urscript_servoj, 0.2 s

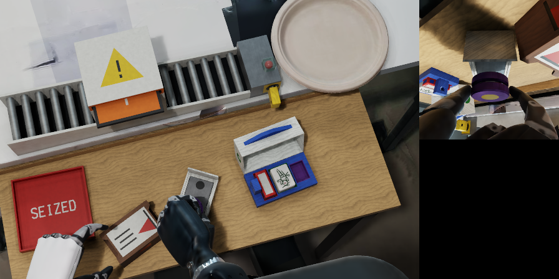R joints -24 5 52 -8 -124 -7 57, 363 67 7, 55 -29 -79, 47 88 0, 43, tips -15 79 179, -17 140 189, -23 86 125, -40 84 125, -57 84 117. L joints -15 65 -58 -22 7 9 31, 319 211 49, 21 -79 -58, 90 -7 42, 62, tips 21 84 170, 21 164 175, 26 105 118, 46 107 114, 62 108 107. Camera 123 74 1121, 31 -5 -95, -17 -99 0
servoj([-0.4216, 0.0938, 0.9030, -0.1464, -2.1567, -0.1158, 0.9974]) # right
rq_move(134) # right
set_thumb([-0.015, 0.079, 0.179]) # right
set_index([-0.017, 0.140, 0.189]) # right
set_middle([-0.023, 0.086, 0.125]) # right
set_ring([-0.040, 0.084, 0.125]) # right
set_little([-0.057, 0.084, 0.117]) # right
servoj([-0.2542, 1.1406, -1.0056, -0.3837, 0.1302, 0.1622, 0.5433]) # left
rq_move(88) # left
set_thumb([0.021, 0.084, 0.170]) # left
set_index([0.021, 0.164, 0.175]) # left
set_middle([0.026, 0.105, 0.118]) # left
set_ring([0.046, 0.107, 0.114]) # left
set_little([0.062, 0.108, 0.107]) # left

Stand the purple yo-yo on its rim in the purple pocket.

servoj([-0.4216, 0.0921, 0.8981, -0.1539, -2.1501, -0.1212, 1.0026]) # right
rq_move(255) # right
rq_move(76) # left
